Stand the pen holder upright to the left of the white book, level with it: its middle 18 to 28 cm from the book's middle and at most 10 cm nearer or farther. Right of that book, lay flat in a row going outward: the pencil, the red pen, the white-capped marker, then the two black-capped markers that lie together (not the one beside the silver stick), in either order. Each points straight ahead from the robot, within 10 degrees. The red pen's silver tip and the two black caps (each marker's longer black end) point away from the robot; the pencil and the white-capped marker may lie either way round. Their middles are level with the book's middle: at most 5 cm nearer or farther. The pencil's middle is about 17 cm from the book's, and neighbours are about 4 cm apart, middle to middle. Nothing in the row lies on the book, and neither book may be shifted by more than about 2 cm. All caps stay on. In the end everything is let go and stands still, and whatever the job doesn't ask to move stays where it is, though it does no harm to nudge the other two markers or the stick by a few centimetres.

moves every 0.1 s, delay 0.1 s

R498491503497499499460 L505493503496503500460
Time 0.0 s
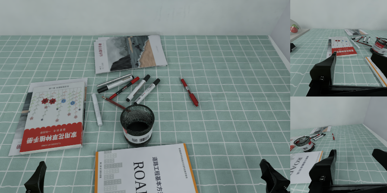C551 R575603290489535593599510508100 L434604288502532595600499498100

R495482505494498499460 L511485505493507500460
R490466516489496498460 L523473515486513500461
R487456526486495497467 L533465523481518500480
R482454543483494495480 L546466535478521502493
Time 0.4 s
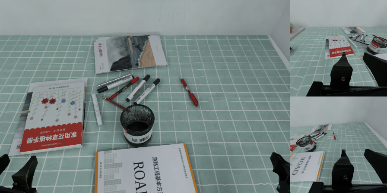C551 R573596292487544589599510510047 L438598291510542590599499490050

R479457556481493494494 L555471543476522503500
R477471566480493494500 L563484545477520505500
R476483571480494493500 L566494544478518507500
R474500572481494493500 L570507539480516508500
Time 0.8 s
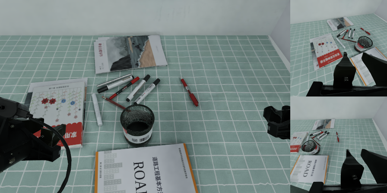C551 R566583311483563576598508515034 L456588305528564571594497465046

R473511572482494493500 L571514535482516509500
R474524569483494493500 L573523527484515509500
R474530566484495494500 L573530522485514510500
R474540561485495494500 L570533514487513510500
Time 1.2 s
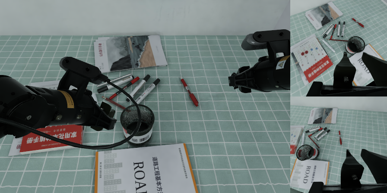C551 R556588335483579558598506521034 L480594316532580550586498449046

R474547557486495493500 L567535509488512510500
R476554550486495493500 L553531503491509508500
R477558546487495493500 L541526500493507506500
R479561538488496493500 L522515499496503504500
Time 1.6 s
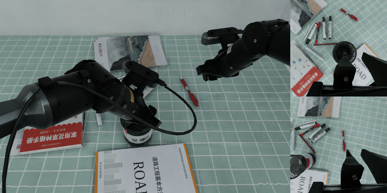C551 R547606354485589542597504526034 L501605320529589535578499438046

R481561532489496494500 L510507499
R486551522491497495500 L504502499
R490540515493498496500 L502501500
R495520508497499497500 L502501499
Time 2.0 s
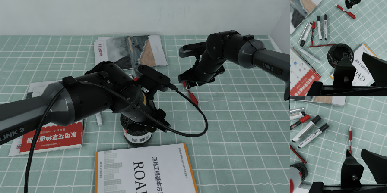C551 R541627364489595530596502529034 L505608319527590533577500436046

R499506505 L502501499
R501498503 L502501499
R501496502 L502501499
R501496502 L502501500
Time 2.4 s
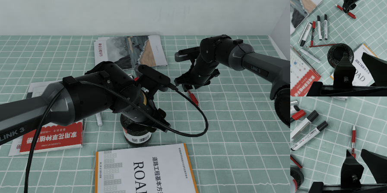C551 R540631365490596527595501530034 L505608319527590533577500436046

R501497502 L502501500
R501497502 L502501499
R502497501 L501501499
R502497501
R502497501
R501497501
R501497501
R501497501
R501497501
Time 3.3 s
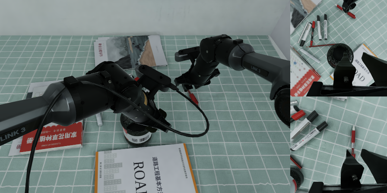C551 R540631365490596528595501530034 L505608319527591533577500436046

R501497501
R501498501
R500498501
R500498501
R500498501
R501498501
R500498501
R500498501
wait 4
R501507504500499500500 L502511500
R501514508501498500500 L504522500501501499500
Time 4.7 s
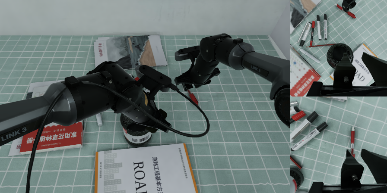C551 R540630365491596528595500530034 L505608319527591532577500436046

R501519509 L503528500
R500520509 L502529500
R501515507 L502520501
R501509507 L501513502
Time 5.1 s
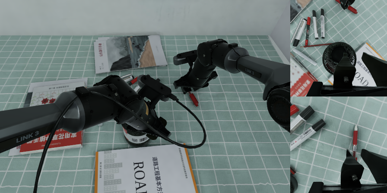C551 R540636366491596527595500531034 L506616319527591532577500436046

R501504505502500501466 L501507502500499499460
R501502504502500500466 L500504501500499499460
R501501504501500500482 L499503501500499499470
R501502503501500500492 L500501501501500499490
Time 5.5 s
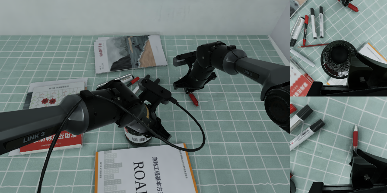C551 R540637367491596528595500531009 L506618319527591532577500436010

R501502502501500501492 L499501501501500499493
R501502502501500501492 L499501501501500499493
R501502502 L499501501501500499493
R502492500 L499491501
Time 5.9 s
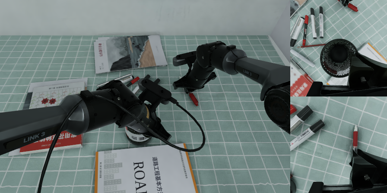C551 R540637368491596528595500532009 L506618319527591532577500436009

R503483498 L499482501
R506471484500501500492 L489469496500498499493
R508462471500503500492 L481456491501496499493
R512470449500506500492 L459463480501491498493
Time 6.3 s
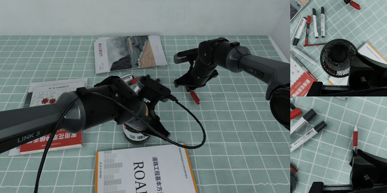C551 R540632365491595529595500531009 L504614318526591532577500437009

R514482433500509501492 L442477471501486498493
R514494425500511501492 L430492465500482499493
R513499424501513501492 L425499465500479500493
R513500425501514501492 L425500466500479500493
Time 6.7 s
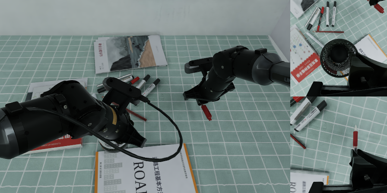C551 R545625342495596527598499522009 L487607308522591536586499448009

R513500425502515502492 L426500466501480500493
R513501426502514502492 L432506468501484500493
R513503425502513502492 L439512470500488500493
R512509432501511502492 L458523480500493500493
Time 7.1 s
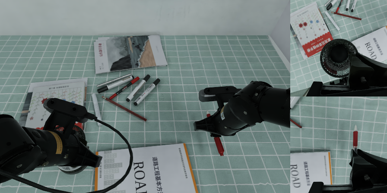C551 R550624316500596528600499506009 L463607297514591540595500468009

R511515438501509501492 L475531487
R507525456501506501492 L491529495
R504531472501503501492 L499522500503501497493
R500529486 L502511503503501497493
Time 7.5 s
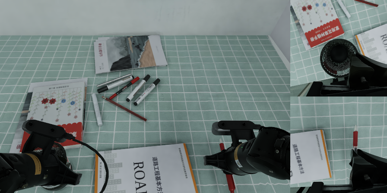C551 R553629296503596529600498496009 L454617292511591539596501472009

R499525492 L502505503
R499516495 L501501502
R500510496
R501506497
